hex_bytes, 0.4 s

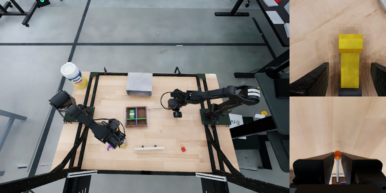R 188 890 298, -50 87 -2, 5 1 -100, 12. L -210 905 127, 13 97 22, 86 0 -51, 39. Camera 920, 0 92 40, 100 0 0

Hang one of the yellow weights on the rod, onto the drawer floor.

800800800800800800FFF7FF80280A7DF81D7EDFFF
